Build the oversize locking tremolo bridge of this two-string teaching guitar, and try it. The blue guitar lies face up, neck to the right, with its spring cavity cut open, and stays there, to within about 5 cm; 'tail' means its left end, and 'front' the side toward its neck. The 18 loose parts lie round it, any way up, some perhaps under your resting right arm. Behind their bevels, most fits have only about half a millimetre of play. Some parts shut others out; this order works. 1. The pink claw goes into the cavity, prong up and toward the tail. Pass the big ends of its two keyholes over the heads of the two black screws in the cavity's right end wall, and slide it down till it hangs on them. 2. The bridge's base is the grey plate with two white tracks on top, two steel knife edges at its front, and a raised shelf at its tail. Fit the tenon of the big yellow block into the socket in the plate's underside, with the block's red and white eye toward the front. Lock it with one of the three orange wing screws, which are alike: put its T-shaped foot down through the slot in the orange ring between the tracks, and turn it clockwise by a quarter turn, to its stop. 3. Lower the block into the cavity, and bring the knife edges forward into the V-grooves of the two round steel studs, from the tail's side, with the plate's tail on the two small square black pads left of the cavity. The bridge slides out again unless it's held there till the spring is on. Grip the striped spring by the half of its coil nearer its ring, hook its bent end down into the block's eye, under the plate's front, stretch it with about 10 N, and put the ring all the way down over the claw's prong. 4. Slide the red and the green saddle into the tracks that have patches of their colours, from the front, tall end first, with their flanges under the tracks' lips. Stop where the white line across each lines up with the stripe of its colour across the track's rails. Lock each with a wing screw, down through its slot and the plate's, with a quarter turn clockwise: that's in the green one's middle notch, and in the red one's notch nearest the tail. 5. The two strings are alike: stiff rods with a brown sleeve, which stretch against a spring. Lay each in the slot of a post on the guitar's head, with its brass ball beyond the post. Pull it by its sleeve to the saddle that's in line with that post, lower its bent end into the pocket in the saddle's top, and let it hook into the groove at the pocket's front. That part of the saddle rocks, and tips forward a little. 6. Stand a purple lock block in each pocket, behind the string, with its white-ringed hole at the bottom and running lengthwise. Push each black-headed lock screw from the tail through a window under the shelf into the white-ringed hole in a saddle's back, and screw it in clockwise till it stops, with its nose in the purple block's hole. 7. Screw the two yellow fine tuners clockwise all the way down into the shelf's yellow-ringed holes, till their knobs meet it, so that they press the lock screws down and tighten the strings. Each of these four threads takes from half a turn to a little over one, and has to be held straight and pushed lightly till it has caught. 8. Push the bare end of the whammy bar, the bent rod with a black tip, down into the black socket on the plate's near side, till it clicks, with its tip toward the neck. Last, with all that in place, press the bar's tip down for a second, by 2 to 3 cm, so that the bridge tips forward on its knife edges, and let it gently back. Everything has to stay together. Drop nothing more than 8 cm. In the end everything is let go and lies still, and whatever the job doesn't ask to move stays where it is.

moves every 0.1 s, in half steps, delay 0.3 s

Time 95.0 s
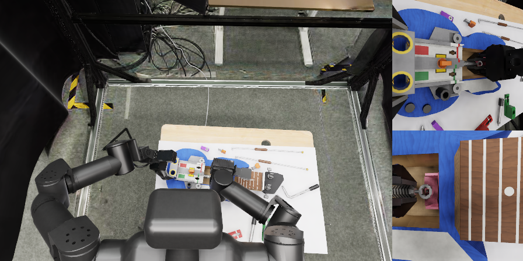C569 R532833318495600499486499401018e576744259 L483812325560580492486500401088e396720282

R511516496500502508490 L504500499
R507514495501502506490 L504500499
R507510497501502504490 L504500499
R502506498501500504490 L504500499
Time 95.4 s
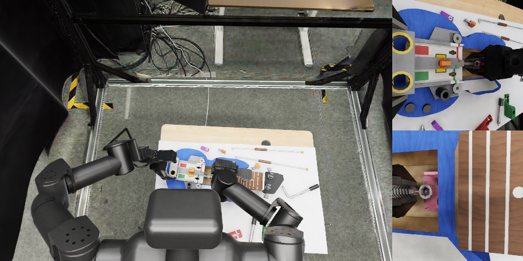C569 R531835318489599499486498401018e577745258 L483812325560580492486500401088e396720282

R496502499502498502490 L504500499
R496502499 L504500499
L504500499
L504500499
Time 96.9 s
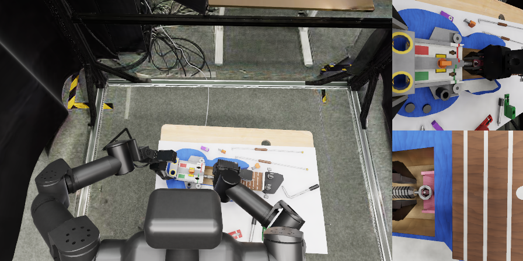C569 R531836318485599501486499401025e578745256 L483812325560580492486500401088e396720282

L504500499
L504500499
L504500499
L504500499
L504500499
L504500499
L504500499
L504500499
R502482500 L504500499
R506462499 L504500499
R514436501 L504500499
R516416499 L504500499
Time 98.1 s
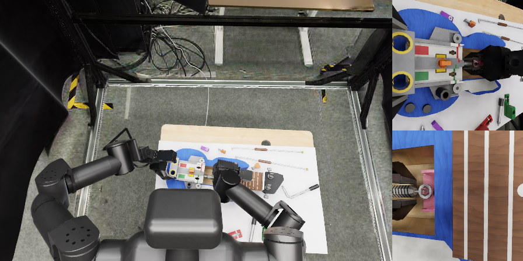C569 R530834318485599501486498401024e579744256 L483812325560580492486500401088e396720282

R516426475502494500500 L504500499
R516442446502488502500 L504500499
R516472397497482503511 L504500499
R515488372499478504511e560480411 L504500499
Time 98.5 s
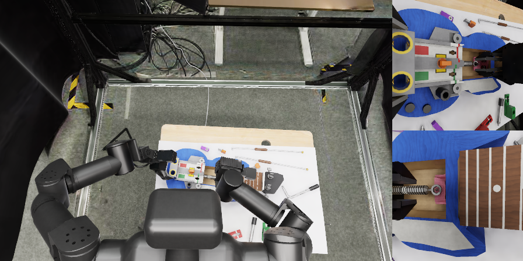C569 R533819316484599501488499401024e587742253 L483812325560580492486500401088e396720282

R517502356497476505535e556474400 L504500499
R515508356494478507529 L504500499
R518514361497478505518 L504500499
R518518359497478505505 L504500499
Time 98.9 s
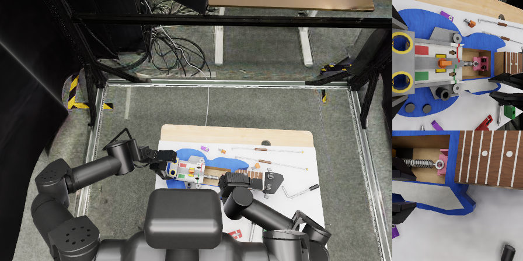C569 R535815294481598499503500400043e598737241 L483812325560580492486500401088e396720282

R519522355495478505500 L504500499
R517522356497476503500e536448438 L504500499
R515518383497482503500e525458450 L504500499
R512514406495488503500 L504500499
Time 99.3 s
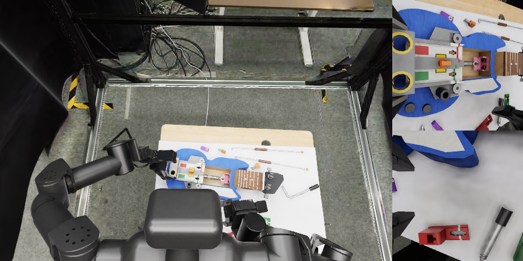C569 R538818268476597496519501402061e608728226 L483812325560580492486500401088e396720282

R510506455498494500500 L504500499
R504502480 L504500499
L504500499
L504500499
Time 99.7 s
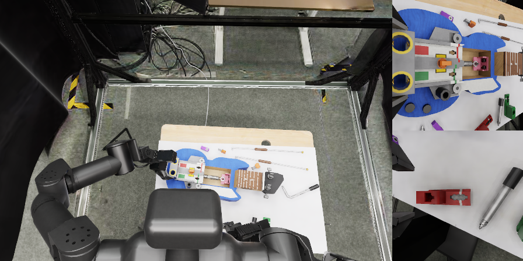C569 R540820250475597493528501404062e613722219 L483812325560580492486500401088e396720282

L504500499
L504500499
L504500499
L504500499
R498514500500500500491 L504500499
R494526499500500500491 L504500499
R490534500500500500483 L504500499
R489532502500500500487 L504500499
R491526502500500500492 L504500499
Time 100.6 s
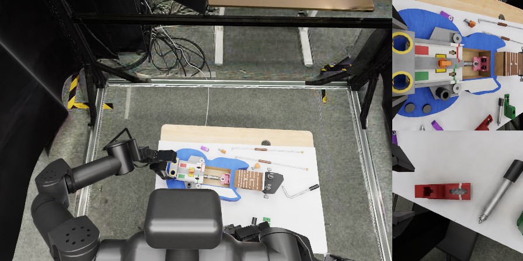C569 R540823249476597493528500404055e612722219 L483812325560580492486500401088e396720282

R493520505 L504500499
R493516505 L504500499
R493516503 L504500499
R493514503 L504500499
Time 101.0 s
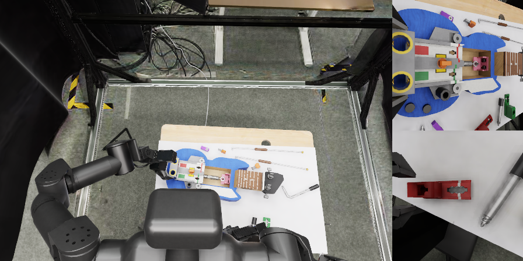C569 R538828248476597492529499404043e609725218 L483812325560580492486500401088e396720282

R493514503 L504500499
R493514505 L504500499
R495510505 L504500499
R497504505502500502460 L504500499
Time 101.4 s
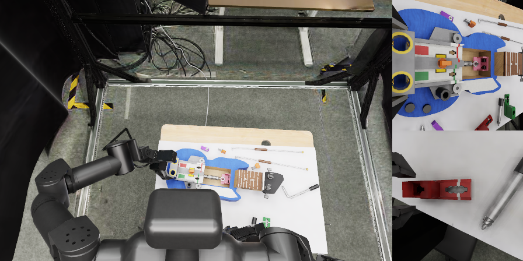C569 R538831248476597492529499404043e608727218 L483812325560580492486500401088e396720282

R497500503502500502460 L504500499
R501500504500500500470 L504500499
R502500502500500500475 L504500499
R501500504500500500475 L504500499
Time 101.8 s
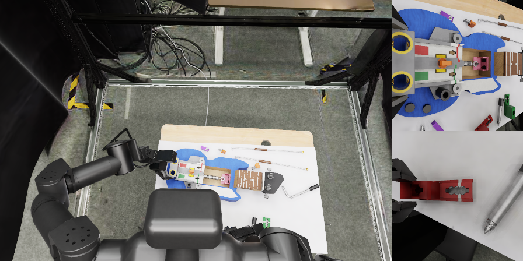C569 R537833248475597492529500404028e607728218 L483812325560580492486500401088e396720282

R501500504500500500475 L504500499
R501500504 L504500499
R499500504 L504500499
R499500504 L504500499
R499500504 L504500499
R499500504 L504500499
R499500504 L504500499
L504500499
L504500499
L504500499
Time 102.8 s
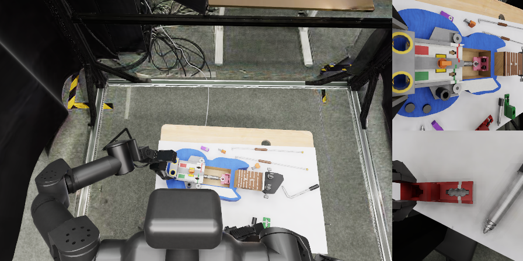C569 R537832248475597492529499404026e607727218 L483812325560580492486500401088e396720282

R500482502 L504500499
R500462502 L504500499
R492446539502506500490 L504500499
R484436572500512500490 L504500499
R475434607504516501490 L504500499
R470434618504518501490 L504500499
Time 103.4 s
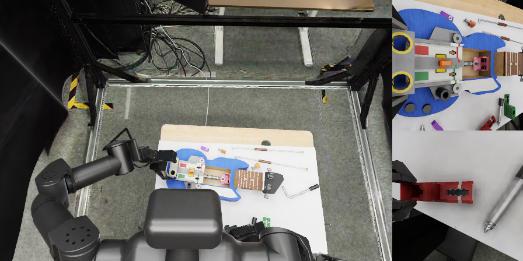C569 R537828250475597492528499404026e608727219 L483812325560580492486500401088e396720282

R468436622504518501490e458546534 L504500499
R467438626505518503490e452546541 L504500499
R467454626503520503490 L504500499
R471468633504520501490 L504500499
